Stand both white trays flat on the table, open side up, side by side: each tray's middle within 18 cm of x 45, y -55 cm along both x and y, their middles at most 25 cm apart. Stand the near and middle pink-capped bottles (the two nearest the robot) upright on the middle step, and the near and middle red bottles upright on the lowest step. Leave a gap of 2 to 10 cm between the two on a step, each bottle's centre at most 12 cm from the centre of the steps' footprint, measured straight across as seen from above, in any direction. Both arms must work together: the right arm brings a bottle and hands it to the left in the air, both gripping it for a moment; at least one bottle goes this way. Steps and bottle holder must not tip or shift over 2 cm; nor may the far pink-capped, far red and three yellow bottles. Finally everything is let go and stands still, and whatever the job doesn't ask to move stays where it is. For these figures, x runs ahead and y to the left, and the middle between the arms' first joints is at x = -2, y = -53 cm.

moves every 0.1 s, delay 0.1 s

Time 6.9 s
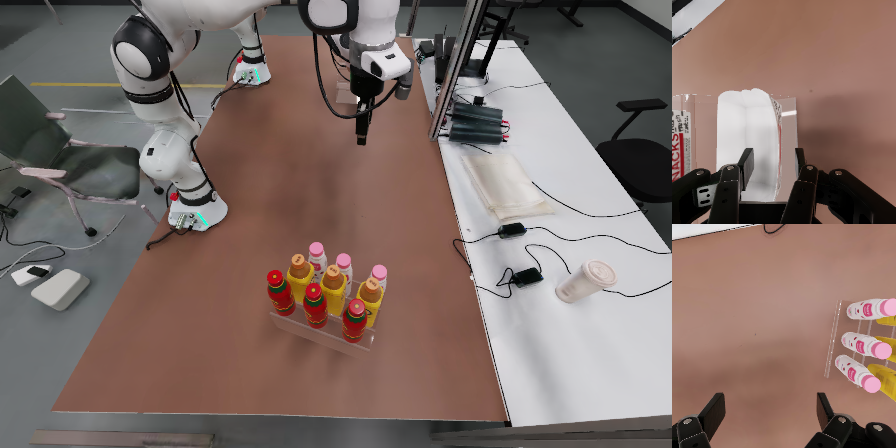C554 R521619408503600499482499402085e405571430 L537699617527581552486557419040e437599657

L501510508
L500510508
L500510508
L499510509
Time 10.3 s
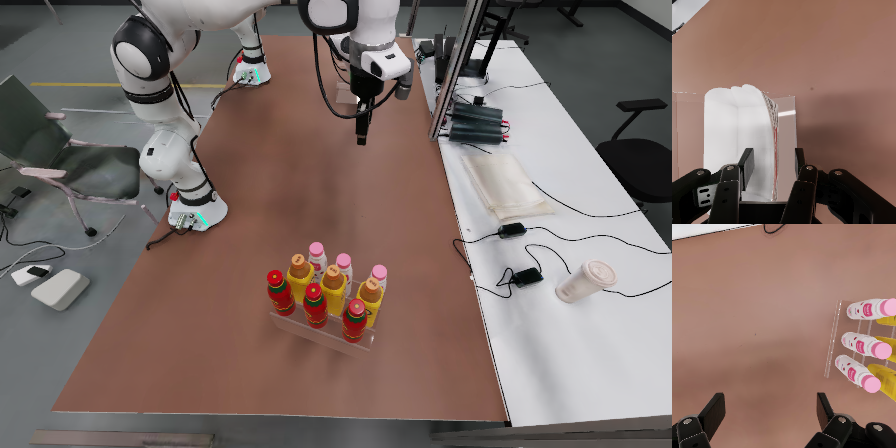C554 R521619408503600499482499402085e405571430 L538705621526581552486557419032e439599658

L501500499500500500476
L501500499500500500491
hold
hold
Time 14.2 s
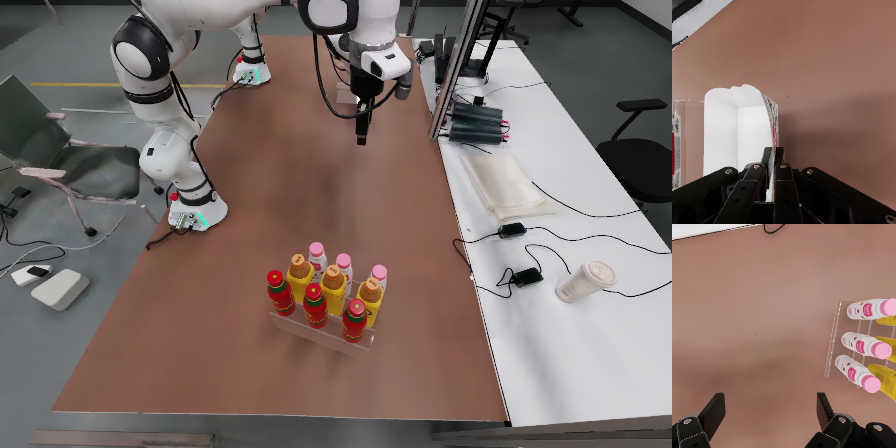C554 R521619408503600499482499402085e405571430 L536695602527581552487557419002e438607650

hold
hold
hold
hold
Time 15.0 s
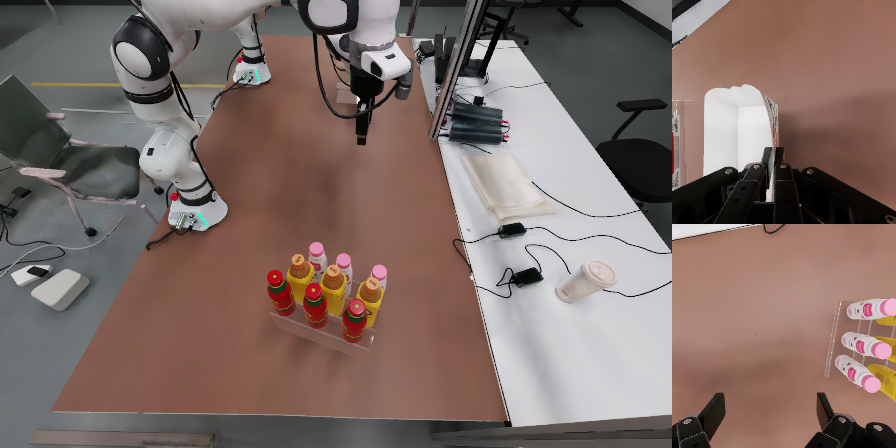C554 R521619408503600499482499402085e405571430 L536696602526581553487557419002e438608649

hold
hold
L497502495500507500497
L493505489500513500497
L489509482499520500497
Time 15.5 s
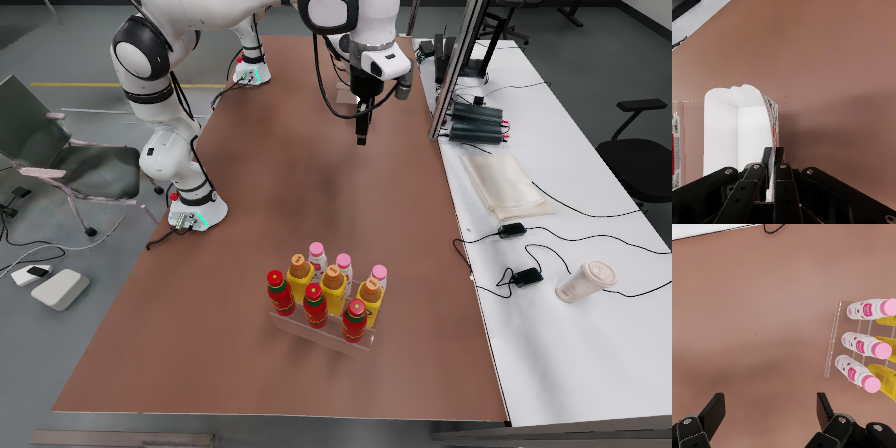C554 R521619408503600499482499402085e405571430 L536696601527581552484557419002e438608649

L485510480500524499497
L483507482501527498497
L481504483501529497497
L479502484501530498497
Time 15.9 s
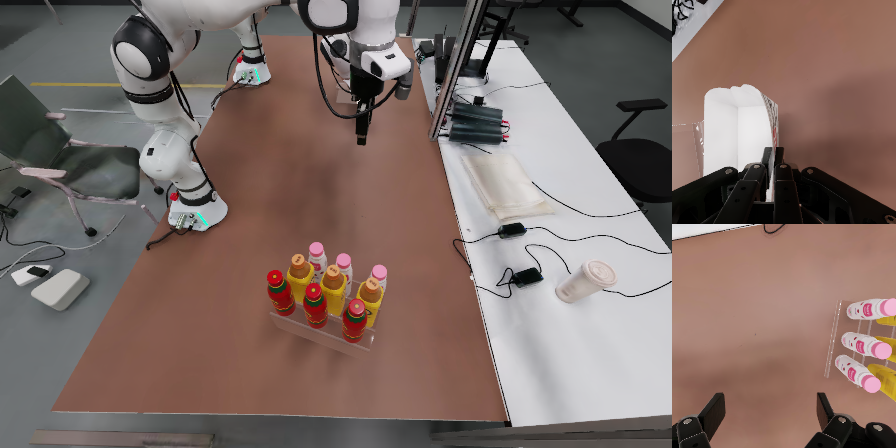C554 R521619408503600499482499402085e405571430 L534701593536582544467555423002e436605649

L477502484501530498497
L476502484501530498497
L476503484500530498497
L475504483500530498497
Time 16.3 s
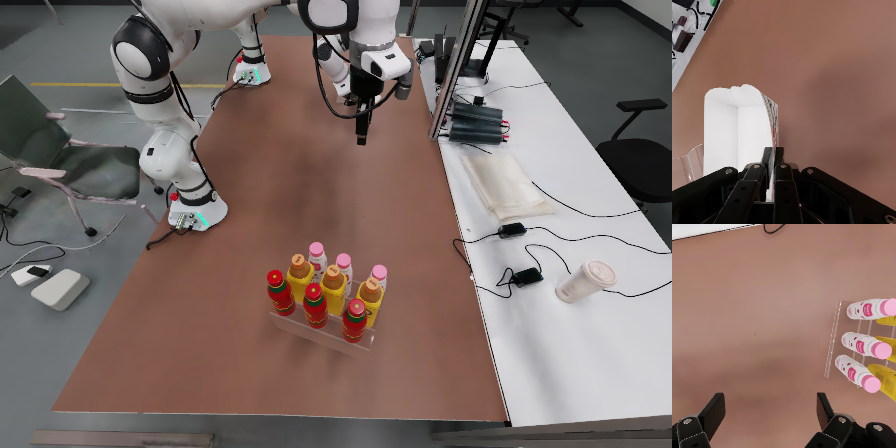C554 R521619408503600499482499402085e405571430 L531704585547582533448556435002e433600650

L475505483500530499497
L474505483500530499497
L474505482500530499497
L473504482499530499497
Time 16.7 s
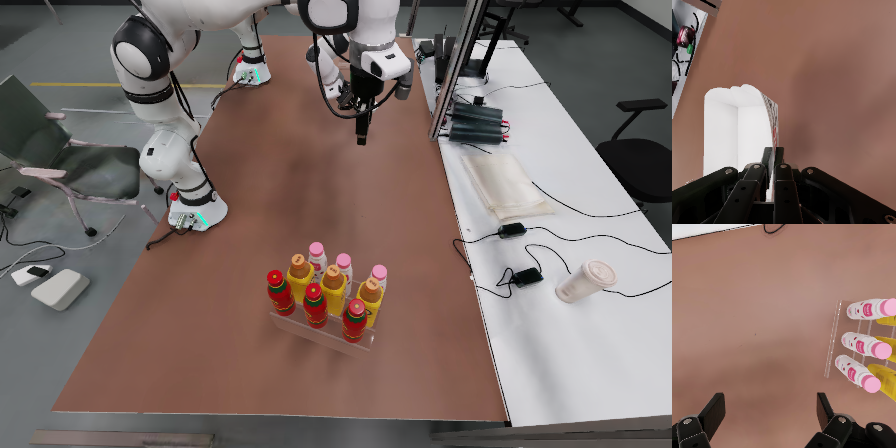C554 R521619408503600499482499402085e405571430 L527708578555581519433557452002e432597652

L472504481499530500497
L471504481499530500497
L470504481500530500497
L469507481500530500497
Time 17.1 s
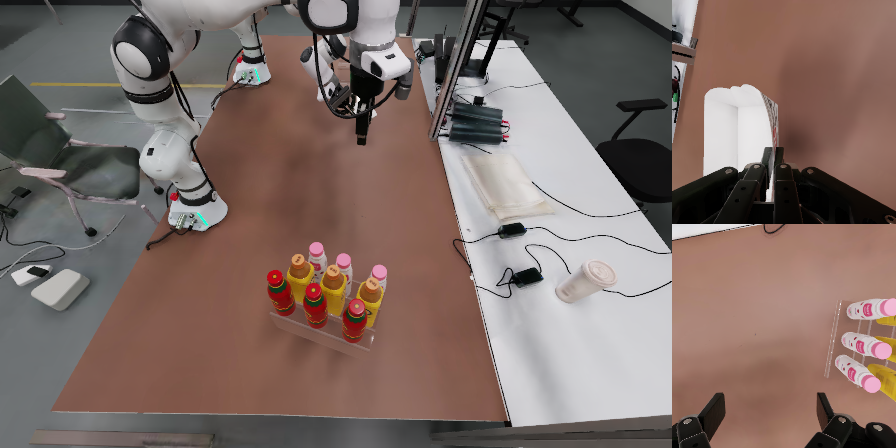C554 R521619408503600499482499402085e405571430 L524712571558581504423557472002e432596653

L469510481499529500497
L471516486499523501497
L475521491499518501497
L479524494499513501497
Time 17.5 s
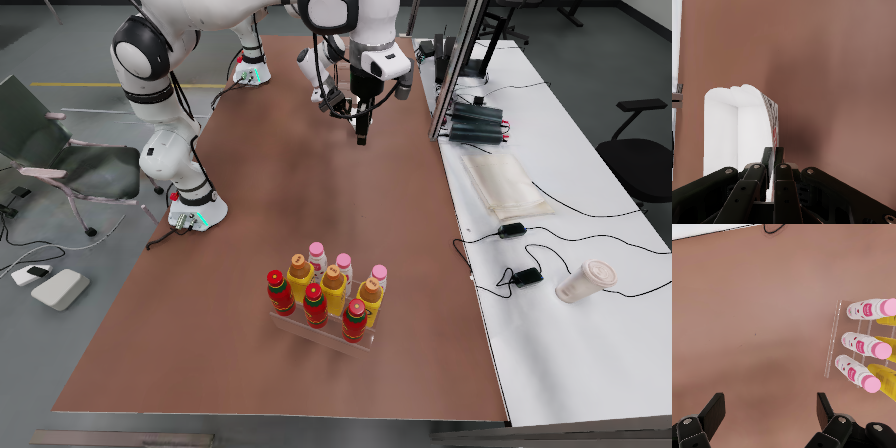C554 R521619408503600499482499402085e405571430 L519715565558581490419558491002e433596654

L482523494499511501497
L484520495498508502497
L486516495498506501497
L489512495497505501497
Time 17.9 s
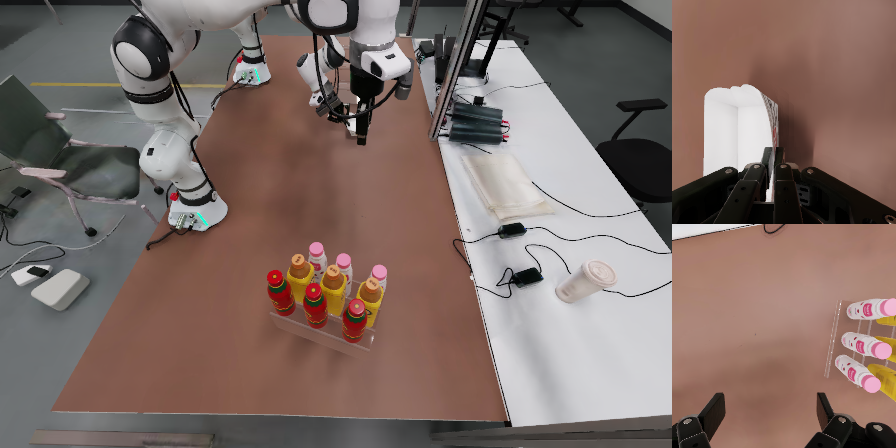C554 R521619408503600499482499402085e405571430 L517722565557581487418557498002e435599653

L490510494497504500497
L490509493496503500497
L490510493496503500497
L489509492496503500497
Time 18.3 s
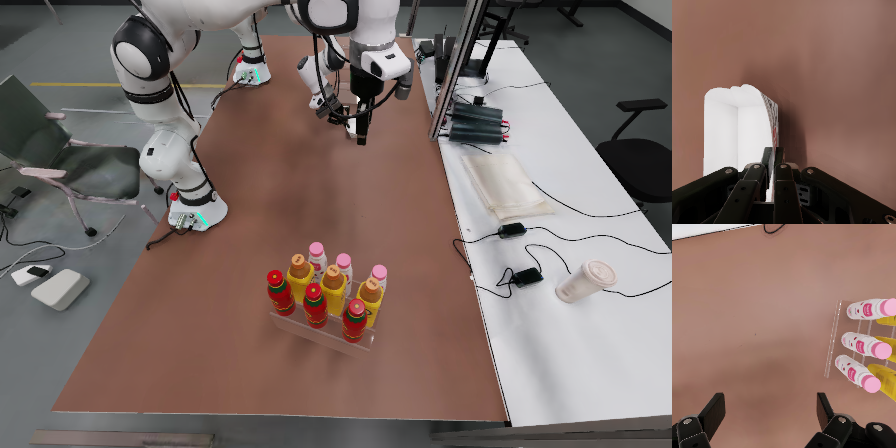C554 R521619408503600499482499402085e405571430 L517724565556582487418557500002e436600653

L489506492496502501497
L489504492496502501497
L489501492496502500497
L488501492496502500497
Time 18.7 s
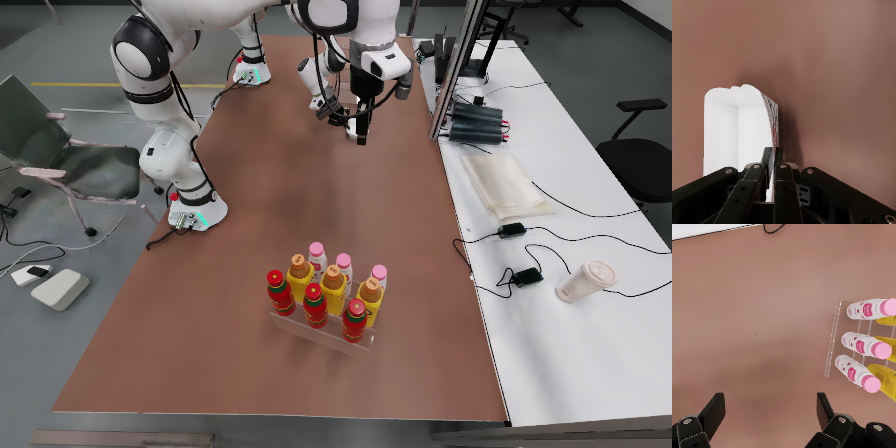C554 R521619408503600499482499402085e405571430 L517726565556582487418557500002e436601652

L488501493496502500497
L488501493496502500497
L488501493496502500497
L489501493496502500497
L489501493496502500497
L489501493496502500497
L488501493496502501497
L488501493496502501497
L489501495497502501497
L490501497497502500497
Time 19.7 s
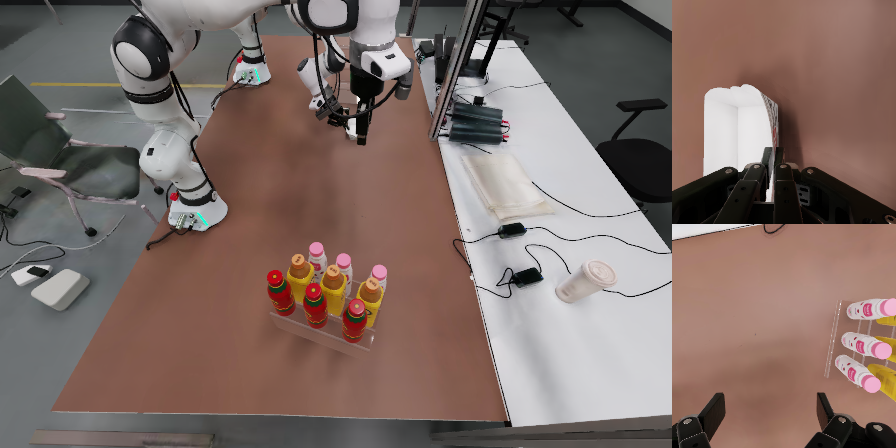C554 R521619408503600499482499402085e405571430 L517726564556581486418557500002e436601652

L491501497
L491501497
L491501498
L491501498
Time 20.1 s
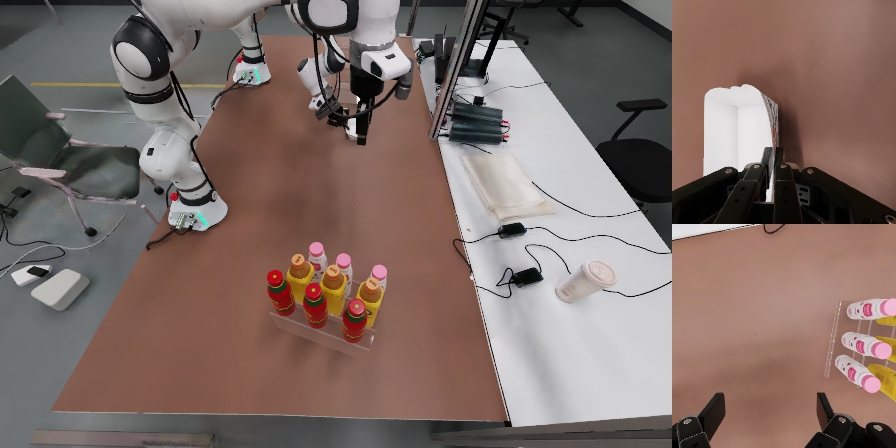C554 R521619408503600499482499402085e405571430 L517726564556581485418557500002e436602652

L491501498
L491501498
L491501498
L492501499
L493501501
L494500502
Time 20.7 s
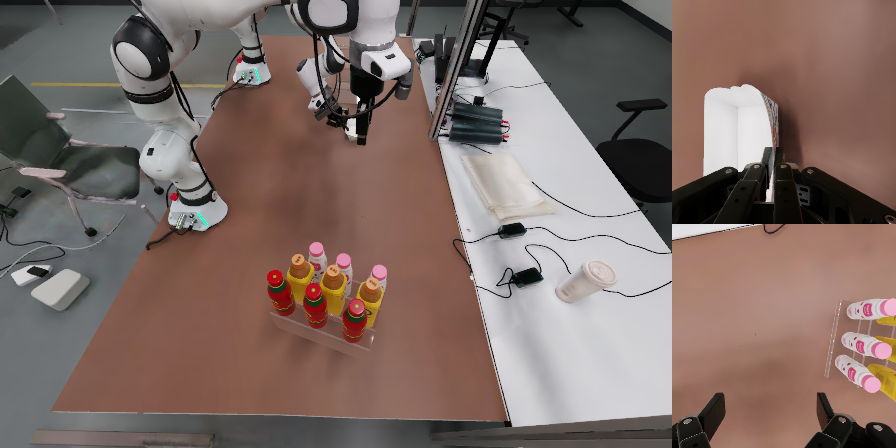C554 R521619408503600499482499402085e405571430 L516726563556581483418557500002e436602652

L496499502
L496499502
L496499502
L496499502
L496499502
L496499502
L497498502
L497498502
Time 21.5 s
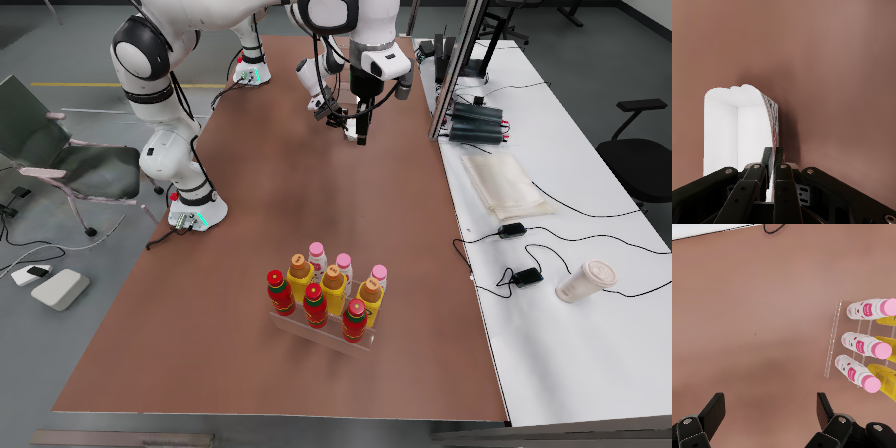C554 R521619408503600499482499402085e405571430 L515727563556581483418557500002e436602652

L497498502
L497498502
R494502486500500498476 L497498502500500501537
R488504473499500495477 L497498502500500501537
R485505466499500494477 L497498502500500501537
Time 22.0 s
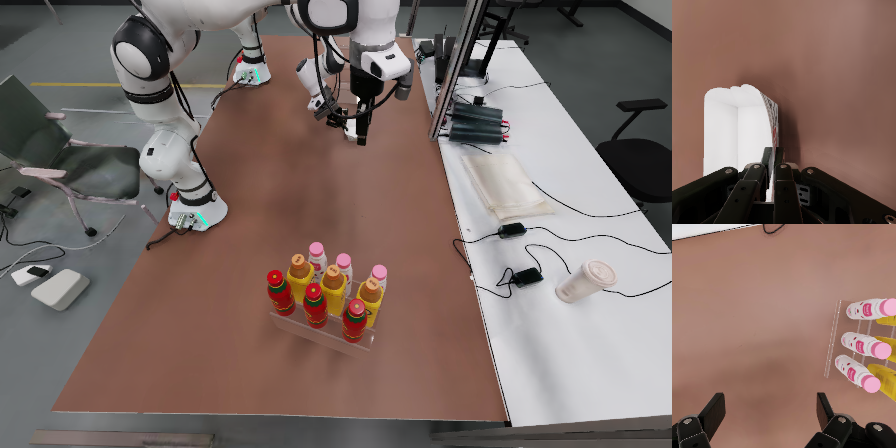C554 R521620407504600499482499402077e404571429 L515727563556581483418557500008e436602652

R477506460499499493493 L498498502501499500525
R471506459499498492500 L499497502501499500513
R469506459499498491500 L499496502
R473505470499498493500 L499496502
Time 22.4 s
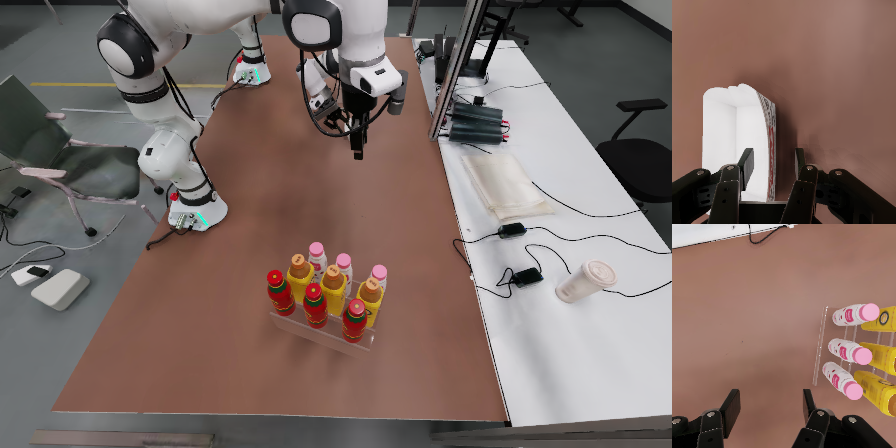C554 R517621395510599497481499402062e398569428 L515727563556581483418557500039e436602652

R472506472499499493500 L499496502
R473507471499498492500 L499496502
R472509466499498492500 L499496502
R475508472499498493500 L499496502
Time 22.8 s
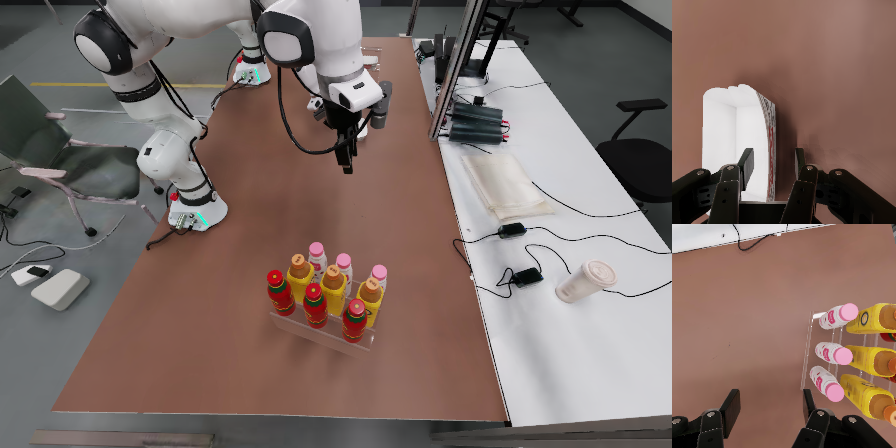C554 R511623384516599496481499402062e390567428 L514727563556581482418557500039e436601652

R473508472499499493500 L493487505
R473508472499498492500 L486479507
R471509468499498491500 L481471509
R474507475500498493500 L483474509
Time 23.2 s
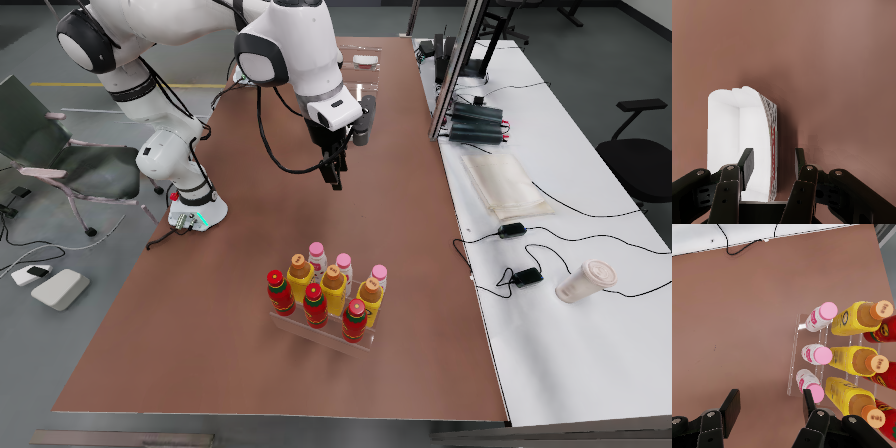C554 R505626373522597494481499402062e383566428 L513724563556581483418557500039e435599653

R472507475500499493500 L484470515500496501500
R473507475500498492500 L486468520500493502500
R472509472500498491500 L486465523499491503500
R476507479501498492500 L489471520499492502500
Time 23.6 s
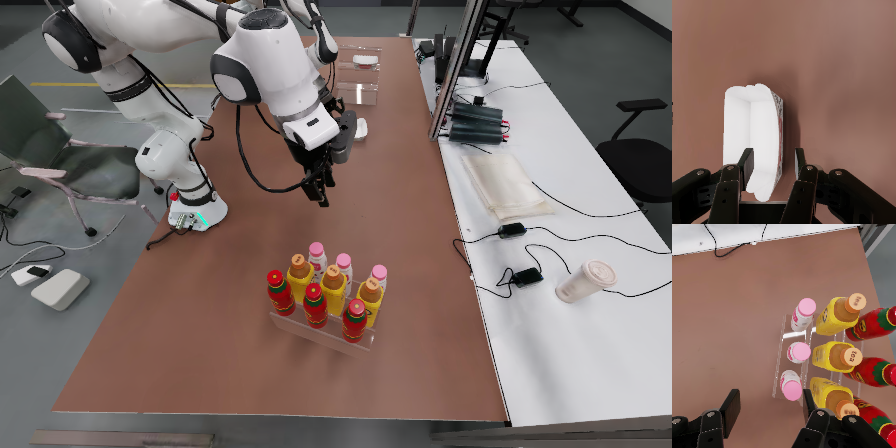C554 R498628363527596493481498402062e377566428 L508715565557581484418558498039e430591657

R474508479501499491500 L496474522500490502500
R474508478501498491500 L503479524500487502500
R471509475501498490500 L508481525499484503500
R475507481501498492500 L508486519499487503500
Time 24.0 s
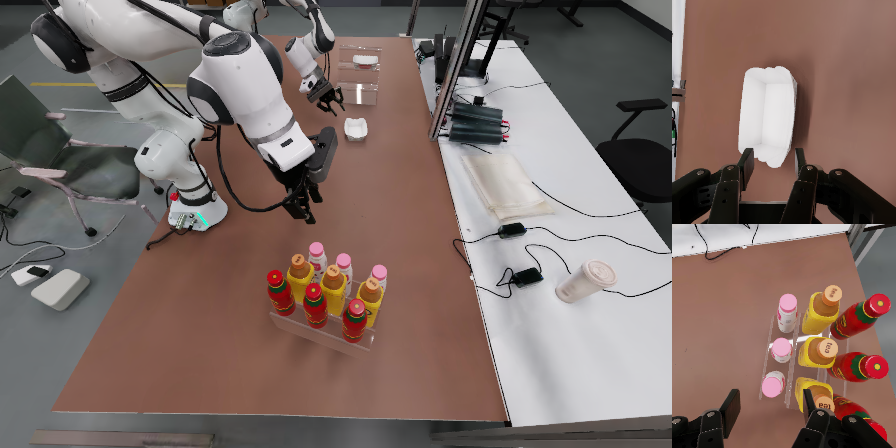C554 R491632354533594492482498402062e372566428 L507706572558581490419557489039e425585661

R474508480501499491500 L510486518498487503500
R474508480500499491500 L510485519498486503500
R471509476500499490500 L511483521498484503500
R475507482500499492500 L509485516498487502500
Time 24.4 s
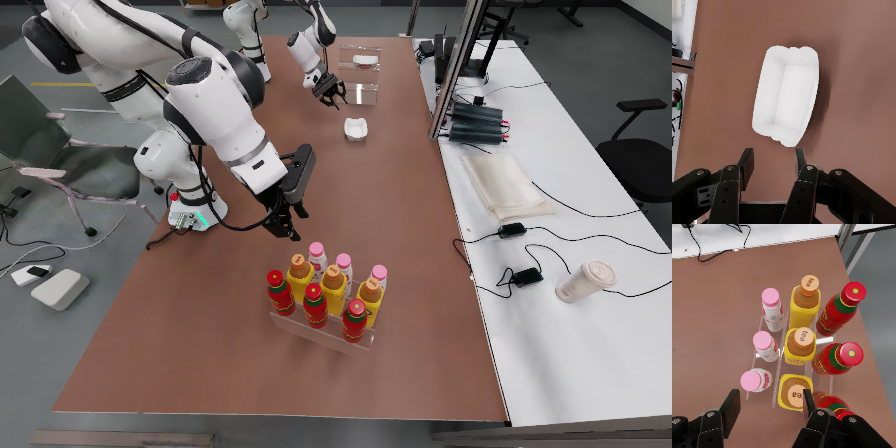C554 R483635345538592491482498402062e368566427 L510702578558582498420556477039e423582663

R474508482501498492500 L509484516498486502500
R473508481500498491500 L510484516497485502500
R471509478500498490500 L511482518497483503500
R475507483500499492500 L510485513497487502500
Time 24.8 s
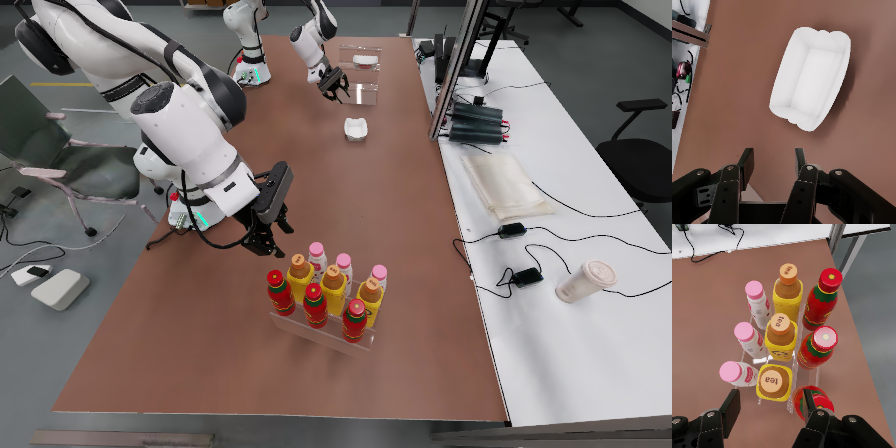C554 R475638336543590491482499402062e364567427 L513697585557582506424555466039e422580665

R474508483500499492500 L513482514497486502500
R474508482500499491500 L515480516497484502500
R474508481500499491500 L516480516497482502500
R480505488500499492500 L519476519496480502500
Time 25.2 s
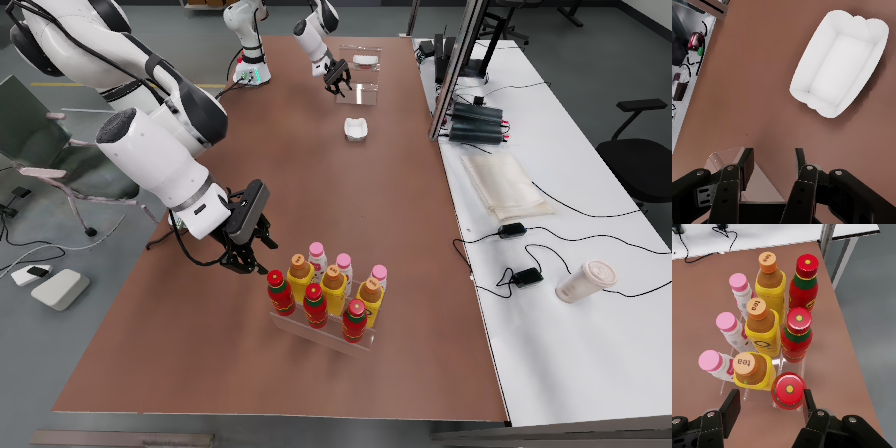C554 R467642328547588491482499402062e362567426 L516692592555583513429554454039e420579667

R489501497500499494500 L521473521496478503500
R499497505500499495500 L518479515496482502500
R503495507500498496500 L520477516496481502500
R504495507500499496500 L521477518496479502500
